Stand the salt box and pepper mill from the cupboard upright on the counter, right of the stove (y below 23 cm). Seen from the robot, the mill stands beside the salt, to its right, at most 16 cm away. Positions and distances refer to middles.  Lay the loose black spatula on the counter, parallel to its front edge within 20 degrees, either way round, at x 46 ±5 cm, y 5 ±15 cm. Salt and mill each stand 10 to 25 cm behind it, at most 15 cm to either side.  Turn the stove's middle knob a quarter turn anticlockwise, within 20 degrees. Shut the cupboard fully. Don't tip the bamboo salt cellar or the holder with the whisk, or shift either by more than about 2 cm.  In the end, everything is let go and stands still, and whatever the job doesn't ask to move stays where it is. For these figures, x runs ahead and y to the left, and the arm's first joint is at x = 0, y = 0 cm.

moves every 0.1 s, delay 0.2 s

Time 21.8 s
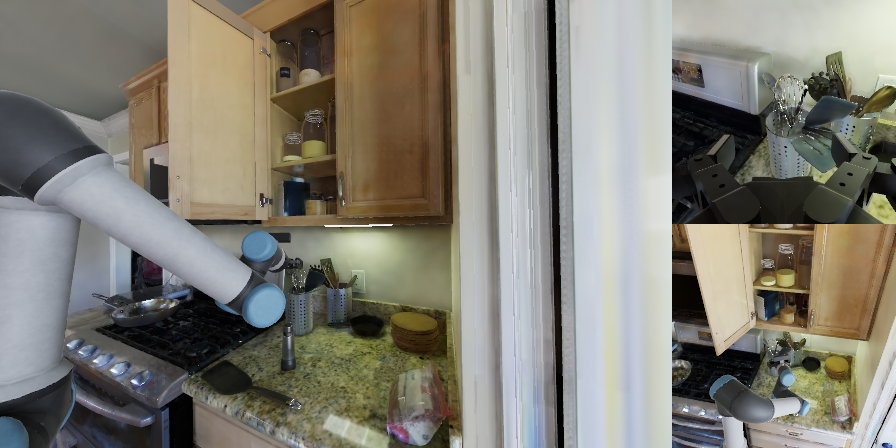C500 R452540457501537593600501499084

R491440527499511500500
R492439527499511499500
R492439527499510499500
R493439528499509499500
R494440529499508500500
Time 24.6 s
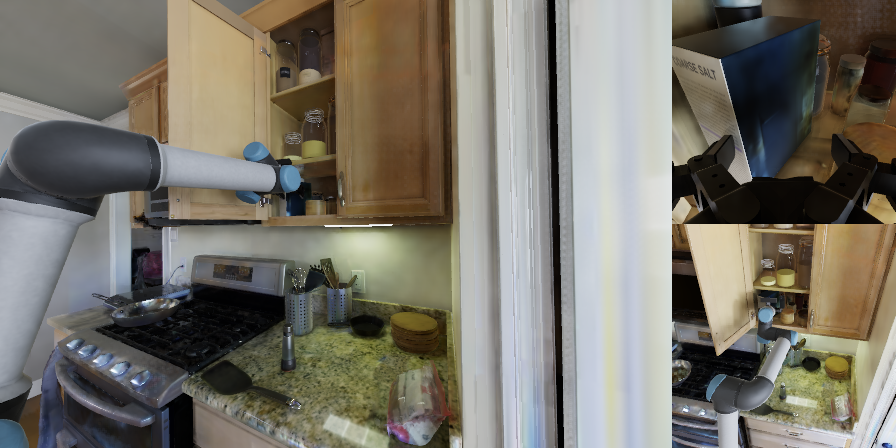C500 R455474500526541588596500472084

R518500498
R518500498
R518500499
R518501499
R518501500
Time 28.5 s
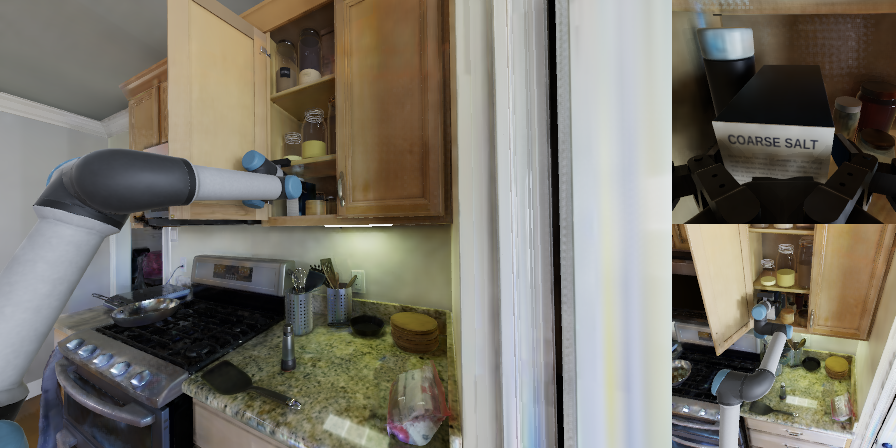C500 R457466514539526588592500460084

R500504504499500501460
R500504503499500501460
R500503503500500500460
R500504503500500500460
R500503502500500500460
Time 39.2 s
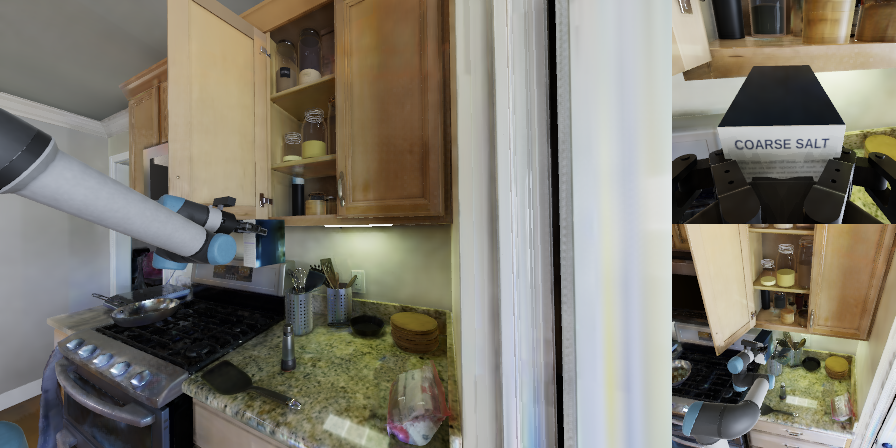C500 R430515460556526579582500442061

R499597506
R496594498499502500490
R494588490
R493580484500502500490
R492571479
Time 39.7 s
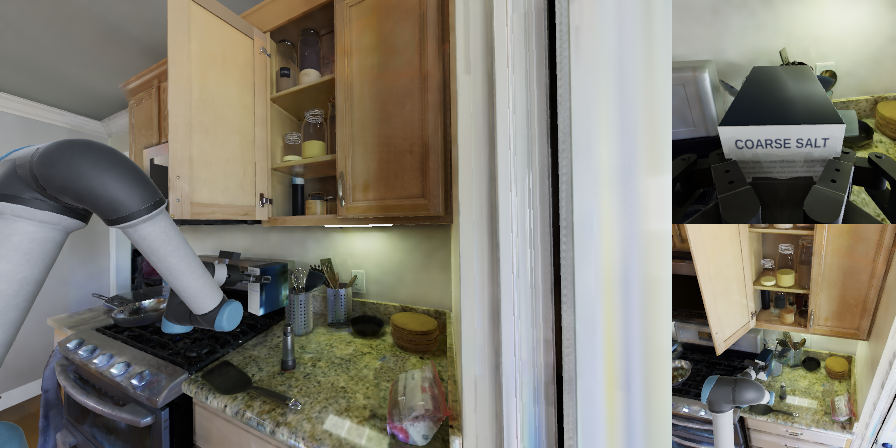C500 R431558465558526577580500440061

R492562477500502500490
R492552477
R494541480
R495529484
R497517490
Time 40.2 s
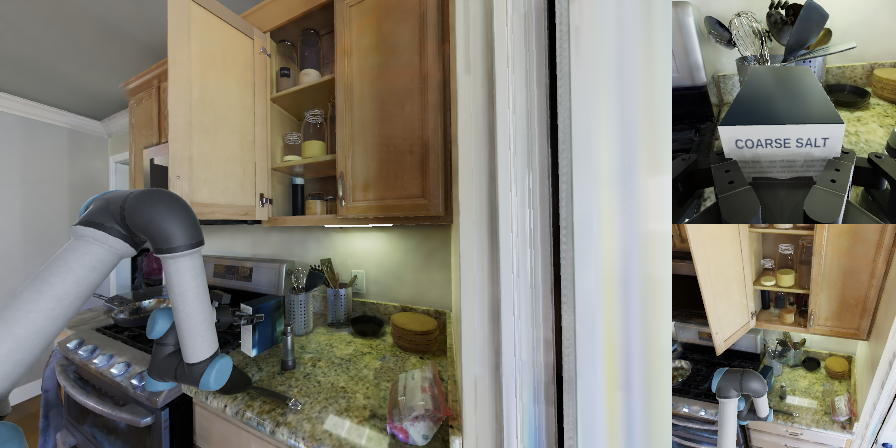C500 R427587455560526576578500438061

R498508495
R499503498
hold
hold
hold
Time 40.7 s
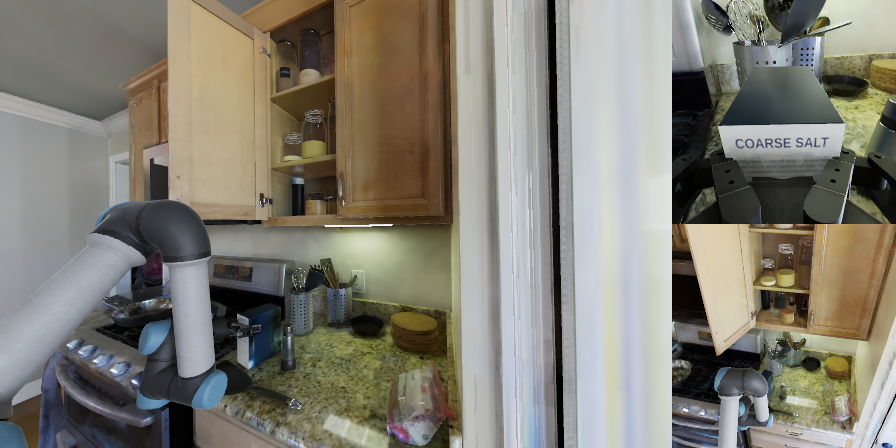C500 R426593452560526576578500438060

R500501500500501500524
R500501500500501500524
R500501500499501500524
R500501500499500500519
R500501500499500500507
hold
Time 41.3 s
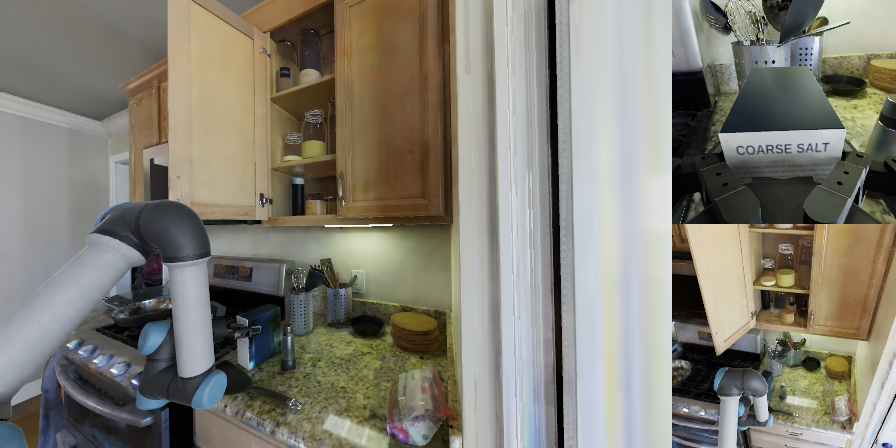C500 R426593452561526575578500437081

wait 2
R497487496
R493475491
R488456486
R485448484501500500500
R482441488505500497500
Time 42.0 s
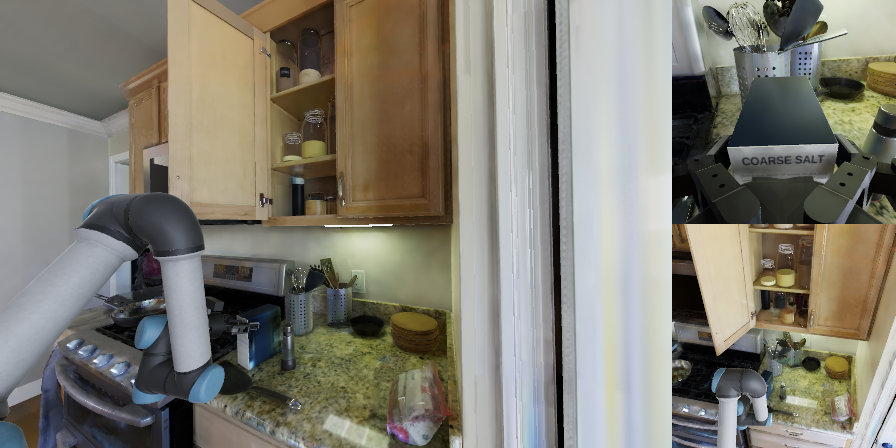C500 R424588450561527575578499437084

R479441492508499495500
R476444503512499492488
R475446510515499490488
R475455517517499488481
R476460519517499487492
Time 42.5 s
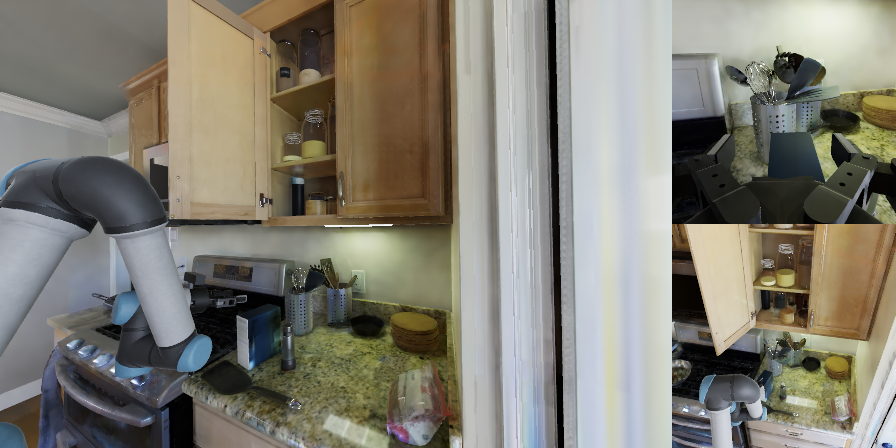C500 R415562447561514578578500438078

R477464521517499487485
R477463521517499487492
R477464520517499487485
R476464520517499487492
R476465520517499488485
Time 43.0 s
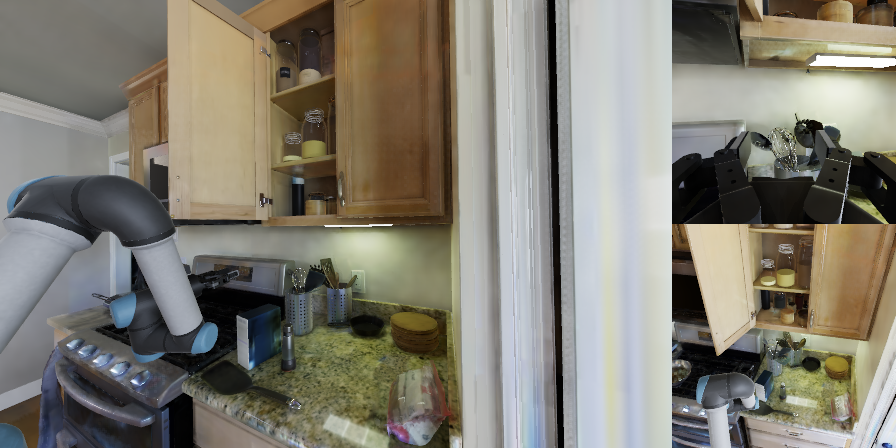C500 R405544456560480578579501439057

R476464520517499488492
R476464520517499488485
R476464520517499487492
R476460520517499487486
R477455521516499488493
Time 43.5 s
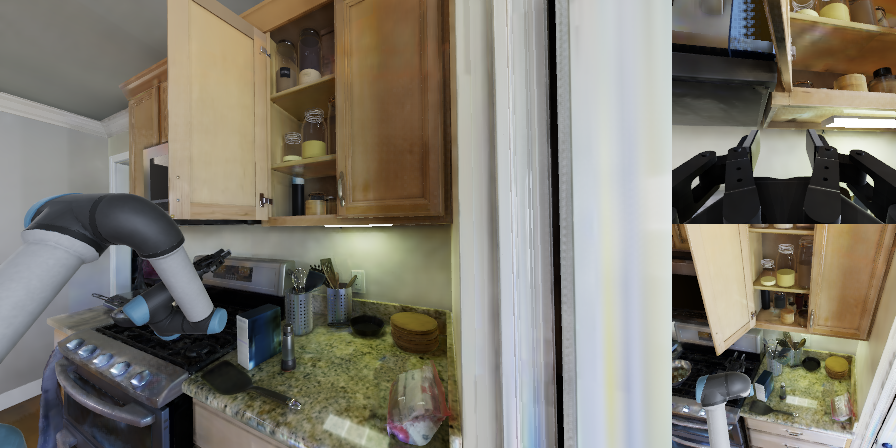C500 R394527465551448568580501440038

R483447518511499492492
R488443515506499495500
R494448510
R496455507
R498475503
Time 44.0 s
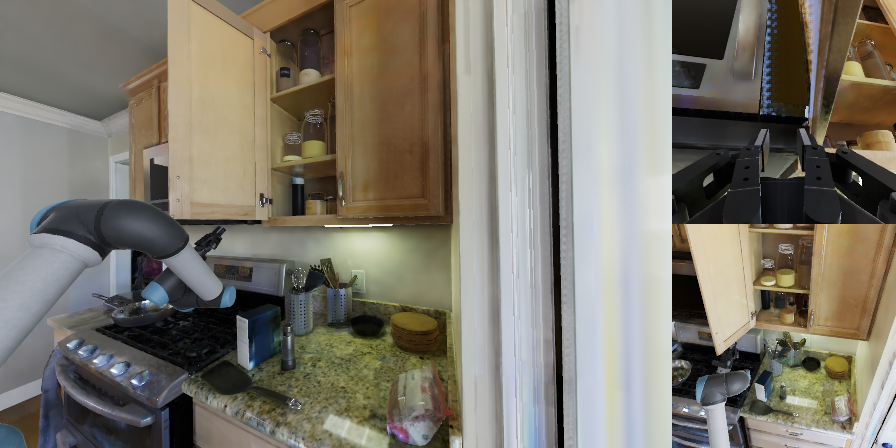C500 R387504473542430558581500441026

R498488501
R498498500
R499498500
hold
hold
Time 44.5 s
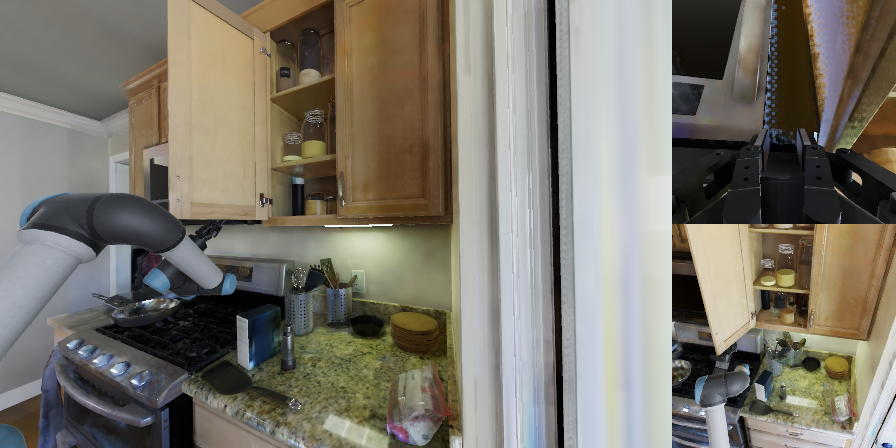C500 R386496474542430558581500442026

R504499497
R509499494
R513499491
R514499491
R514499491
R515500491
R515500491
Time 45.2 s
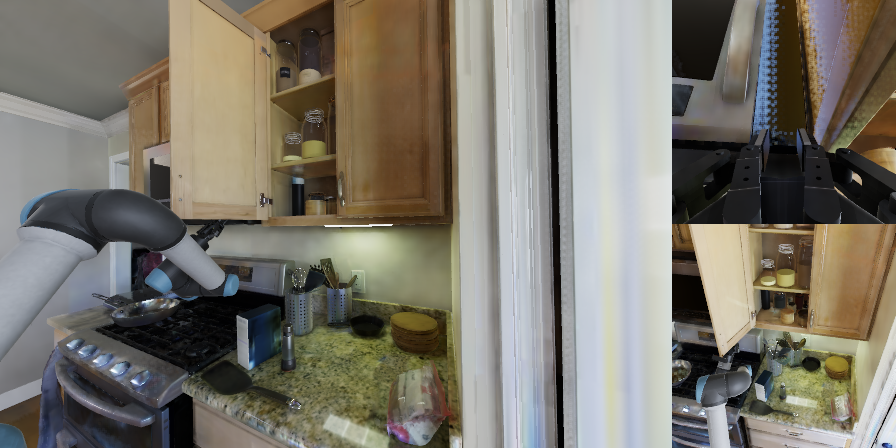C500 R391496471541430558581500442026

R515500492
R515499494
R516499495
R517499495
R517500495
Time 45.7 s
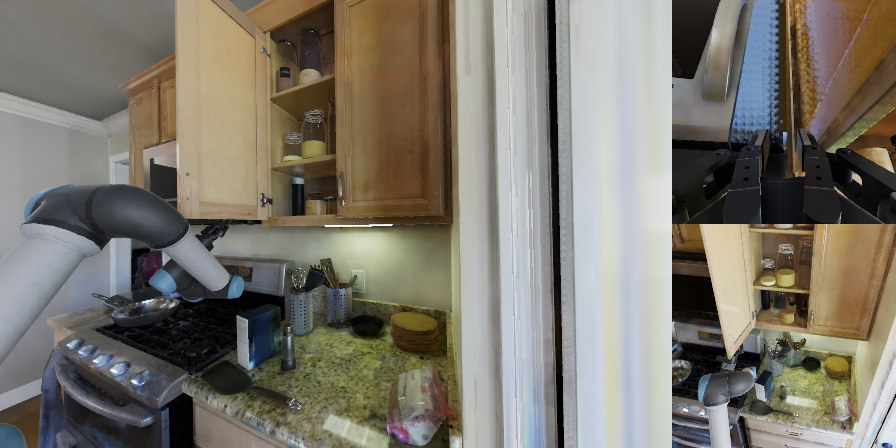C500 R396496468541430558581500442026

R517500496
R517500496
R517499496
R517500497
R516500497
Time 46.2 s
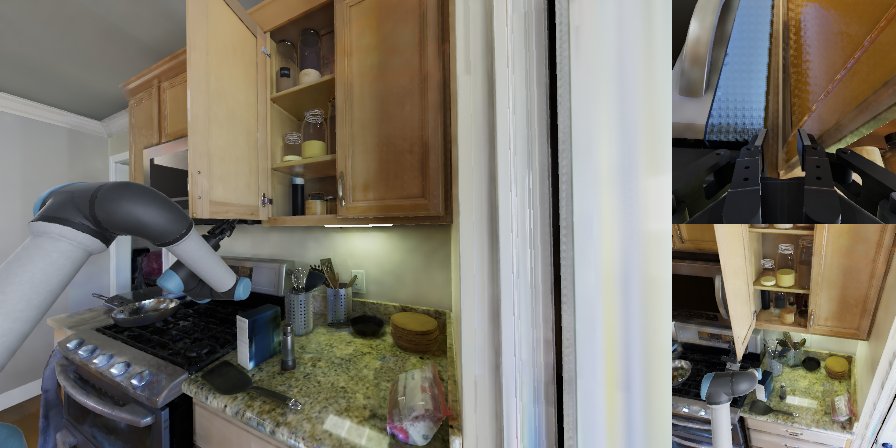C500 R403496467541430558581500442026

R516500498499500501500
R516499497498500502500
R517499498497500503500
R517499497496500503500
R517500498496500503500
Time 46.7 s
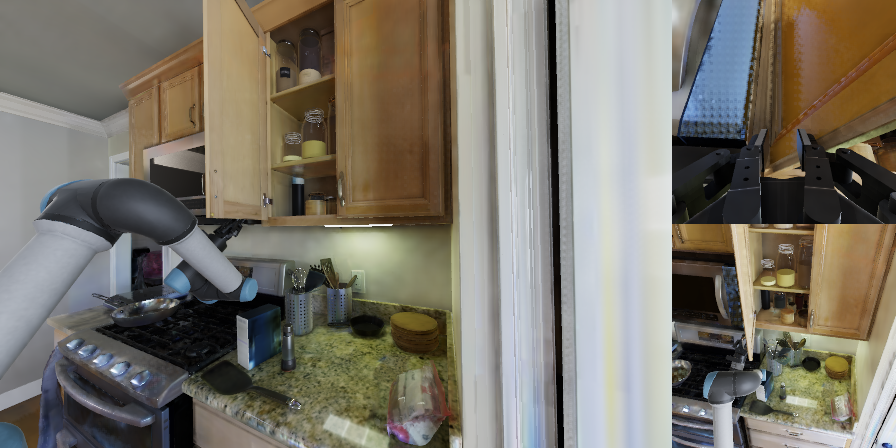C500 R410496466542431559581500442026

R517500499495500503500
R517499500494500504500
R517499500492500505500
R517499500492501506500
R517499501492501506500
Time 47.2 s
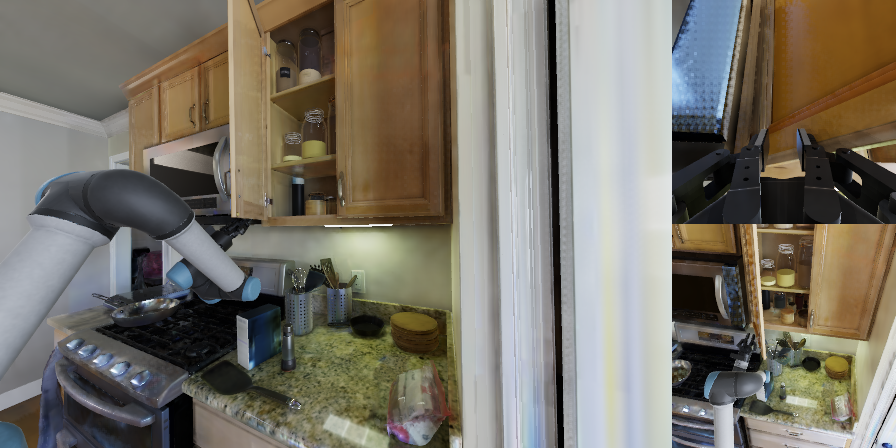C500 R417495466546438564582500442026

R517499501492501506500
R517499501492500506500
R517500501492500506500
R517500501492500505500
R517500501492500505500
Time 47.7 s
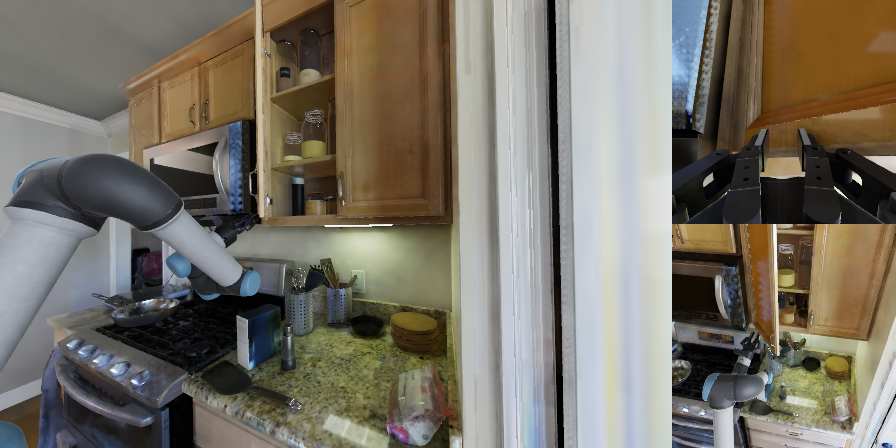C500 R424494467551453572581500442026

R517499501492500505500
R517499502493500506500
R516500502493501505500
R516500502493501505500
R516500501493500505500
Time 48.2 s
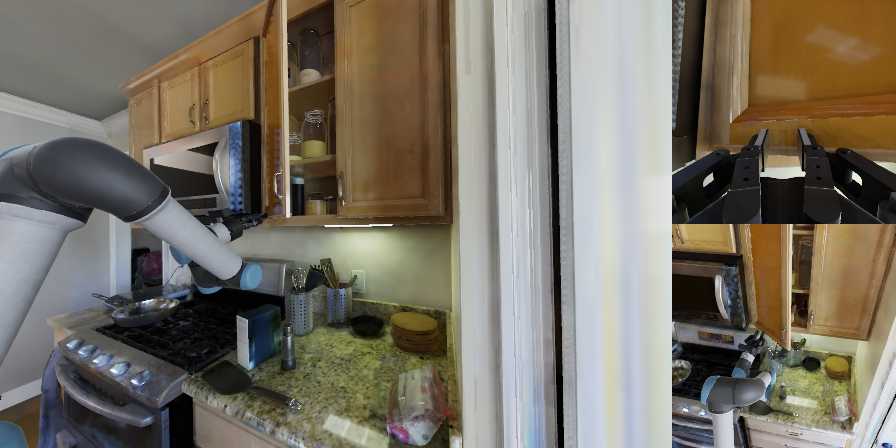C500 R431494468554465576581500442026

R516500502493500505500
R516501503493500505500
R515501505493501505500
R515499505494500505500
R515498505494500505500
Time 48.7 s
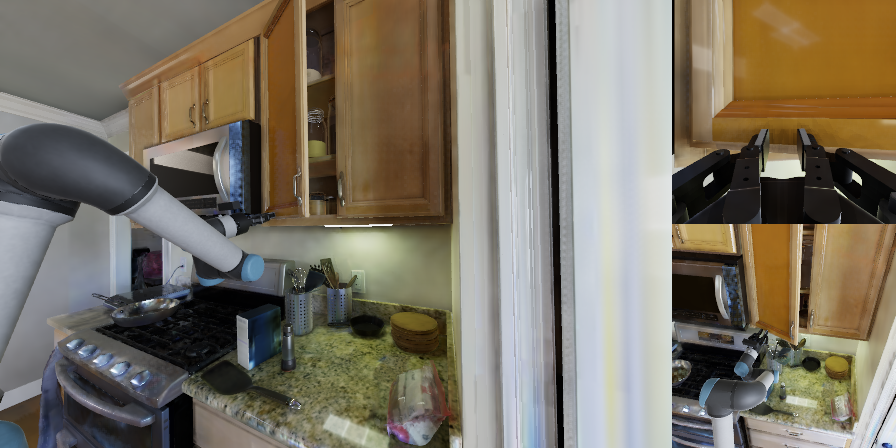C500 R437494470557478579581500442026

R516498505495500504500
R515498506495501503500
R514499507496500502500
R514498507497500502500
R514498507498500502500
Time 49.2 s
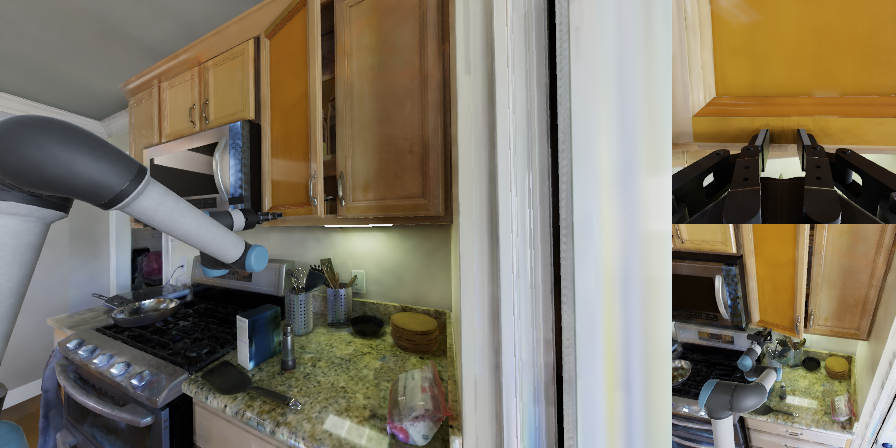C500 R443494473558489581581500442026

R513498508498501502500
R509500505
R502494495
R496487485
R493481479
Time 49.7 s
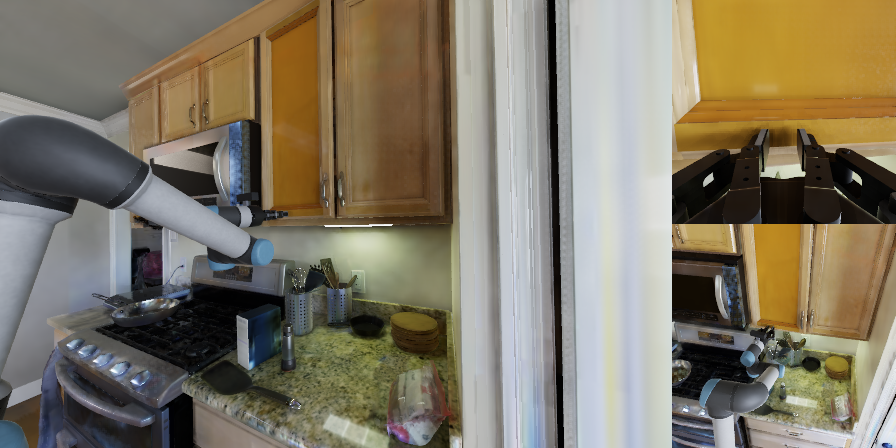C500 R448493475558493581581500442026

R492480478
R495488485
R499496493
R501502499
R501502500
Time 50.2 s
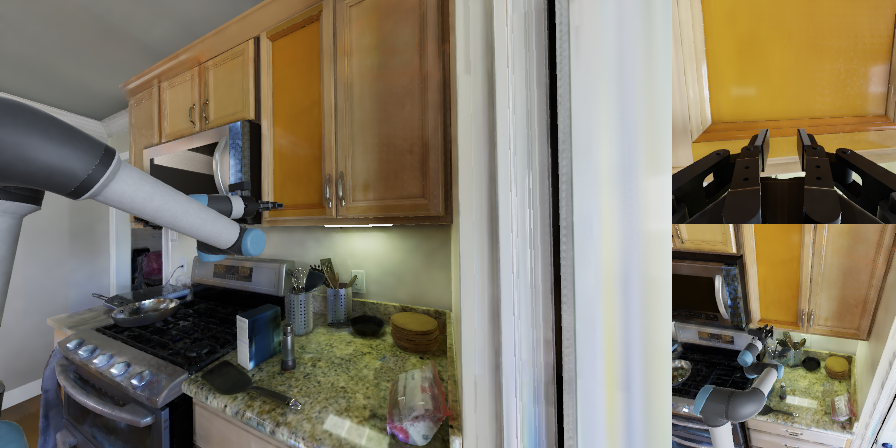C500 R445485468558493581581500442026

R501502500
R501502500
R501502500
R501502500
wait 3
R496505504499499502500
R483517515497496506500
R463536530494493512500
R439555544491490518500
R414573551487488522500
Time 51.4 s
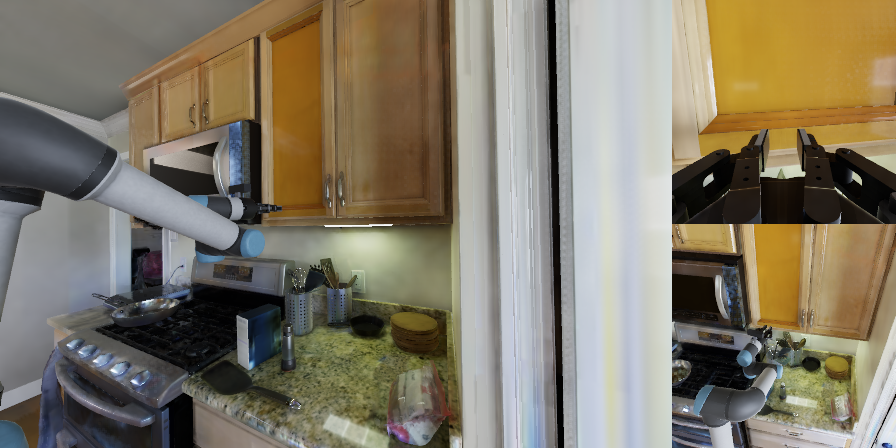C500 R440492473555500583583504445026

R391588550483487525500
R371601542480488525500
R412566523486492516500
R402571512484493515500
R383585499480494515500
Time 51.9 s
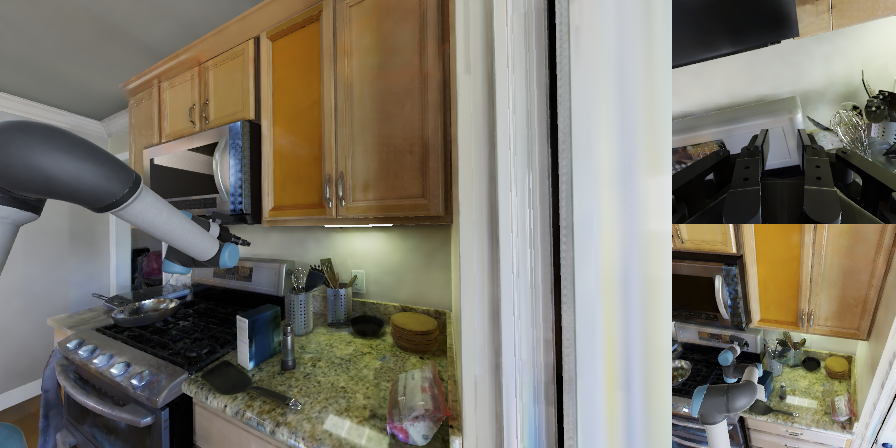C500 R399527492535535587587522456026

R396574498483495513500
R397574483482496509500
R386583466479496508500
R399572469482497506500
R410566458483498503500
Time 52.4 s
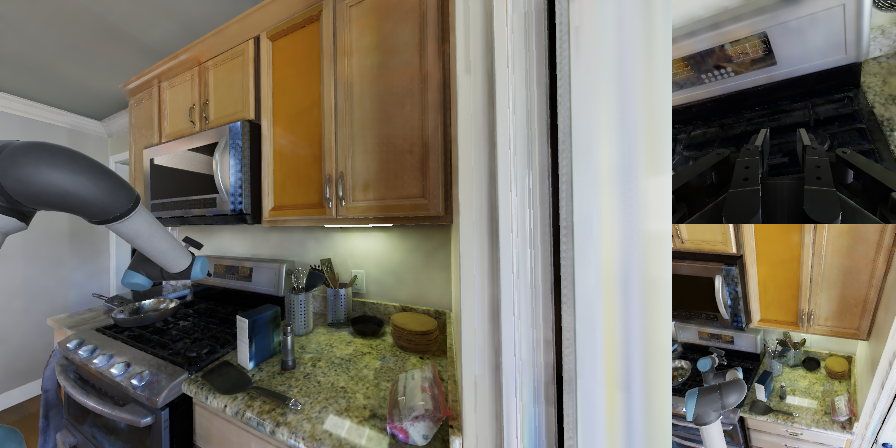C500 R354561491520563575586526455026

R408570445482499501500
R420560451484499501500
R434551449487499498500
R439550444488499496500
R429560429486499495500
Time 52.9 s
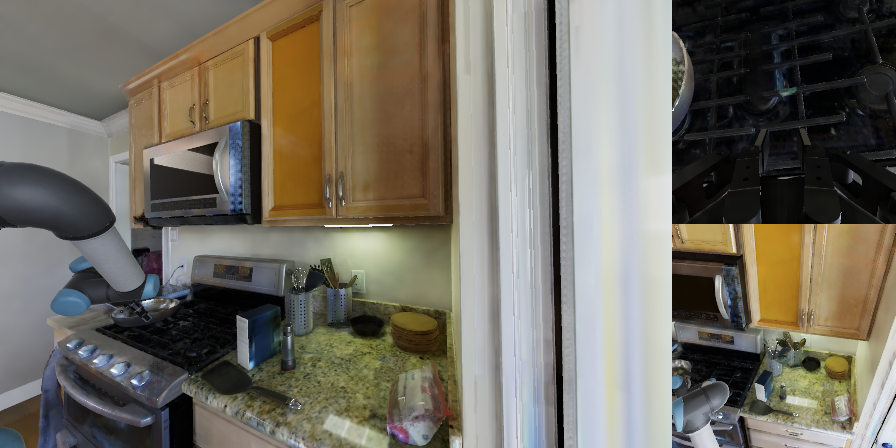C500 R312593470515583554585517451026

R451543445490500496500
R471525465494500497500
R486510485
R495501497
R497499500
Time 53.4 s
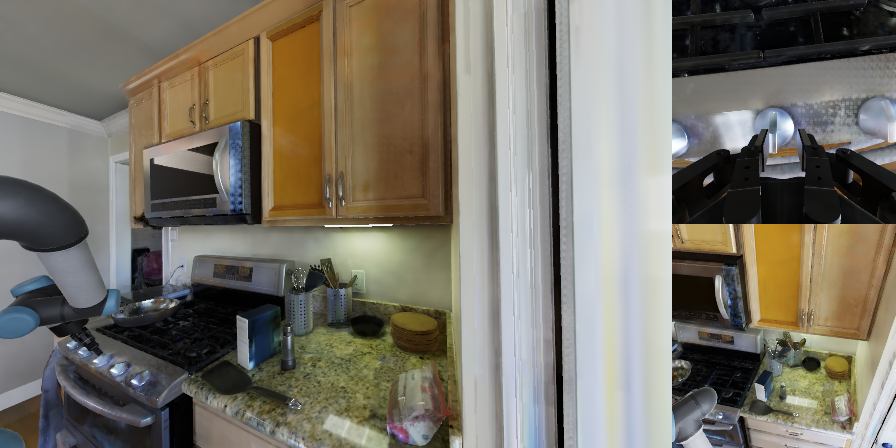C500 R290613447520589540586504449026

R498499500
R498499500
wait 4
R499502502
R499503504500502501500
R498504505
R499503505501503501500
R499503505
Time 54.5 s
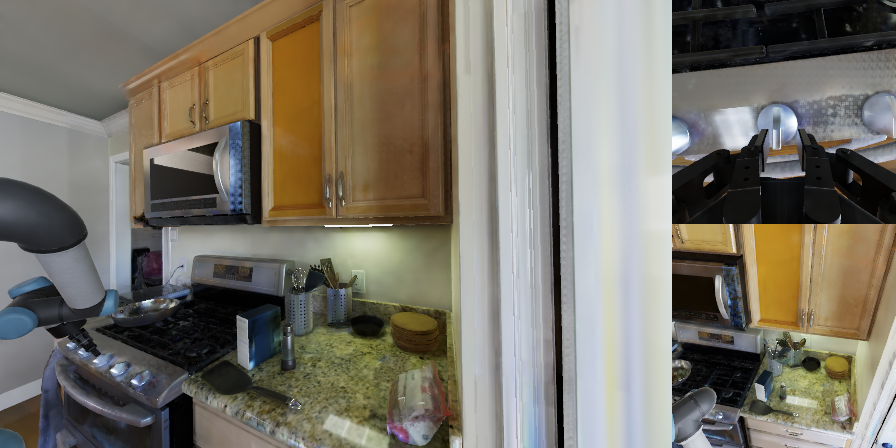C500 R289613448520589540586504449026

R500502503
R500502502500501501500
R501502502
R501503503
R501503503
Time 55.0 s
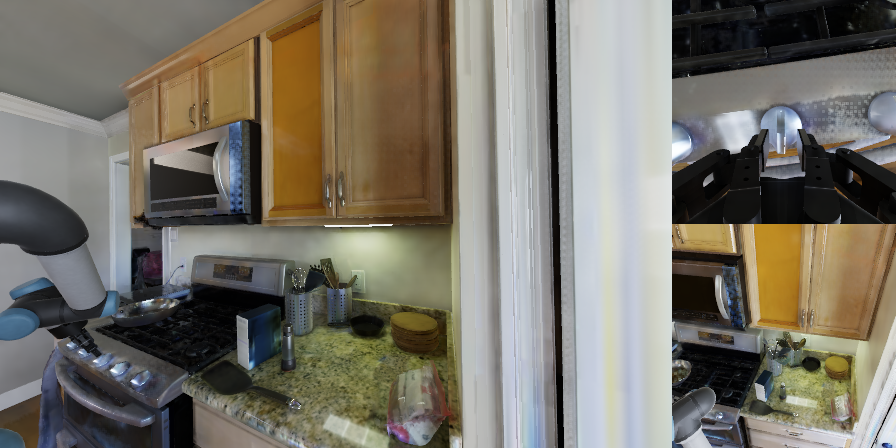C500 R289614449520589540585505447026

R501503503
R501502503
R501502503
R501502503
R501502503500501501500
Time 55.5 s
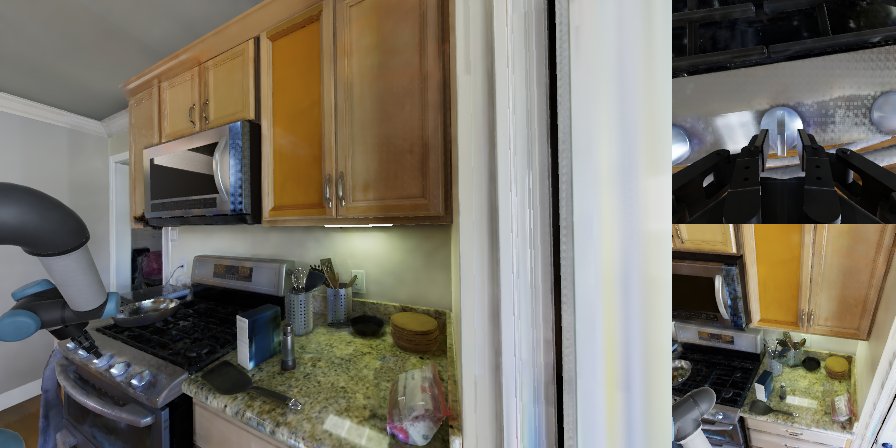C500 R289616450520589540584505447026

R501501503
R501501503
R501502503
R502503503
R502503503
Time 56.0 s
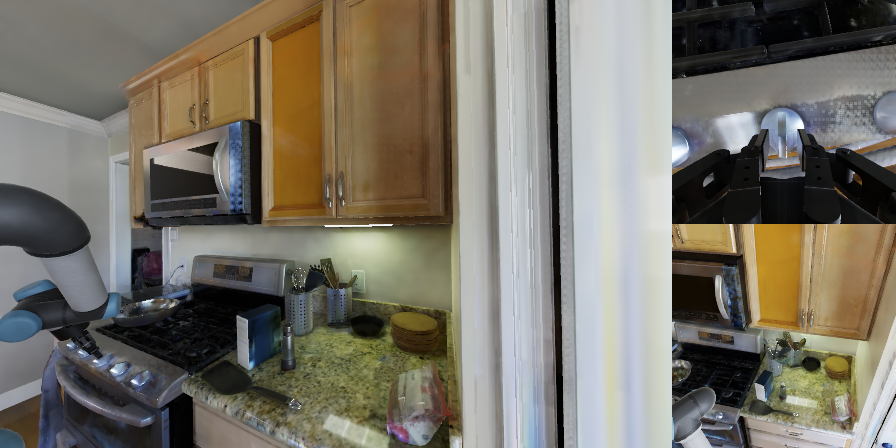C500 R289616450520589540584505446026

R502502503
R501502502499494498500
R501501502498488495500
R501500501495474488500
R502501501492465483500
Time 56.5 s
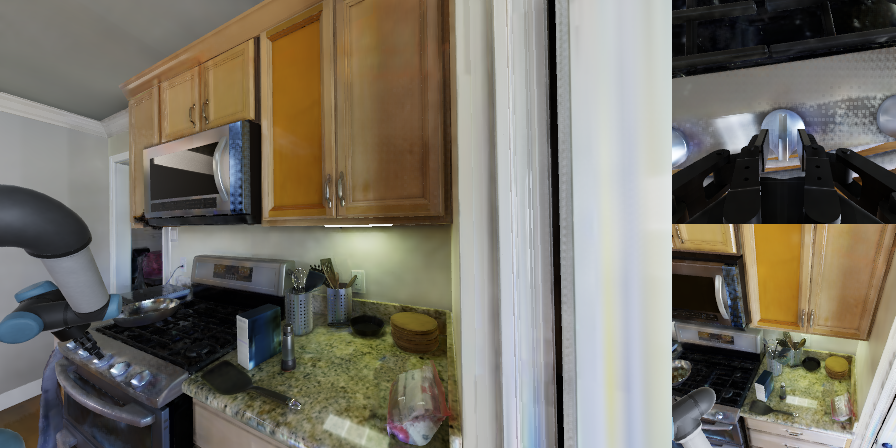C500 R289617451519589541588503452026

R502501500491458480500
R501500500491458481500
R501500500491458481500
R501500500491458481500
R502499501491458480500
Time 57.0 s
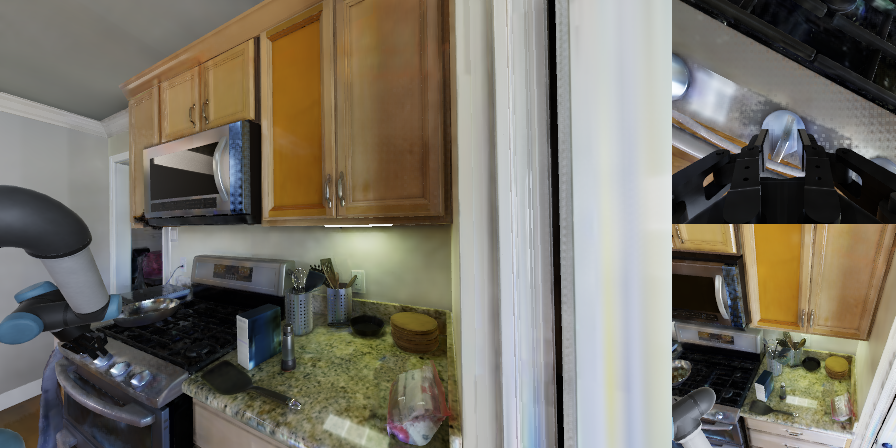C500 R289618451520589541597476506026

R501499501491458481500
R502499501491458480500
R501500500491458481500
R502499501491458480500
R502500501491458481500
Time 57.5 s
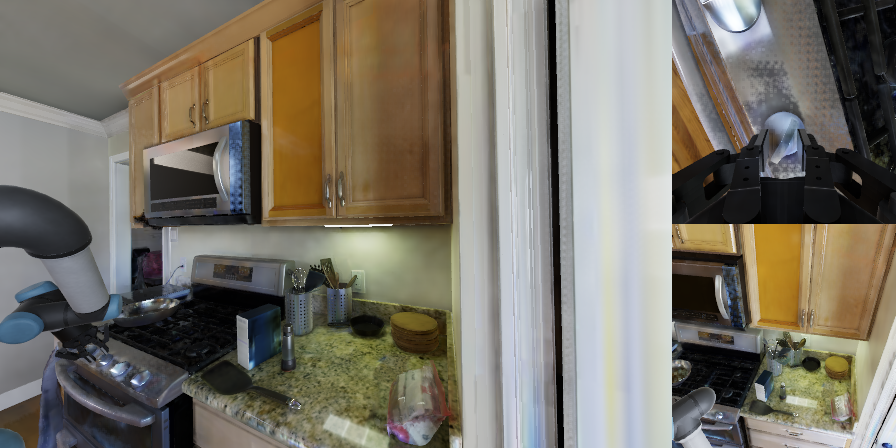C500 R289618450520589541553455572026

R502499501495474488500
R502500500498489495500
R502499500
hold
hold
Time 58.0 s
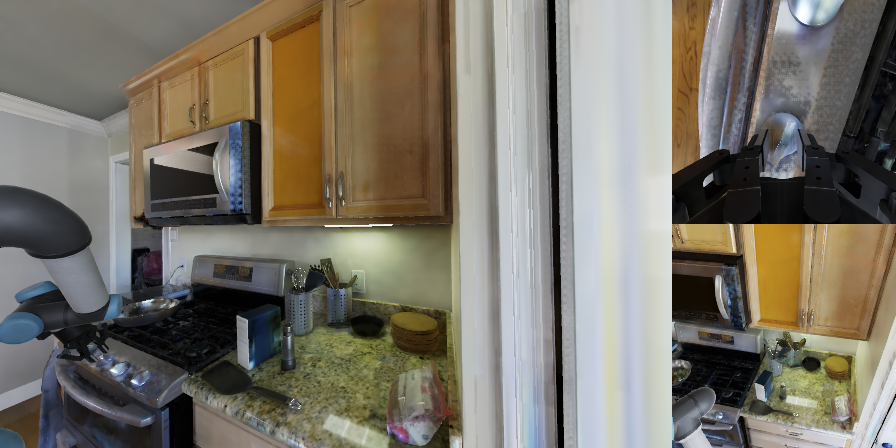C500 R289618450520589541516456588026

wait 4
R499493498
R497487495
R501474497500500500540
R505465501500500500540
R510463507500500500540
R511467510500500501540
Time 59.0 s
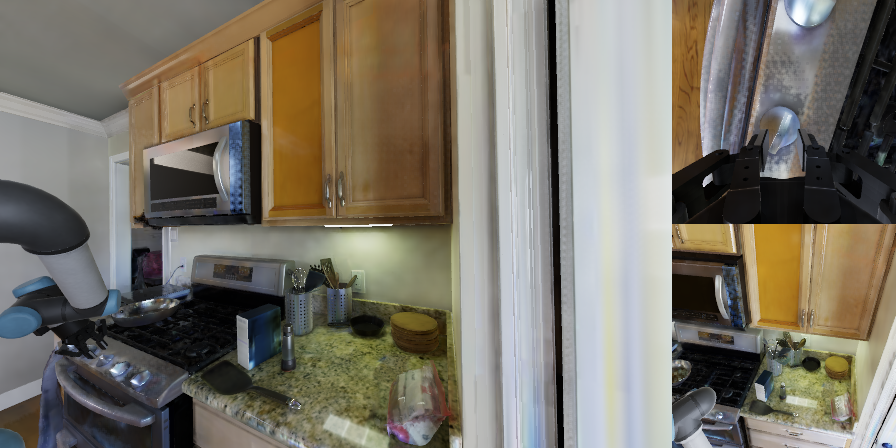C500 R290612449520589541516456588032

R507481508500500501534
R502491504500500500523
R499499501500500500511
hold
hold
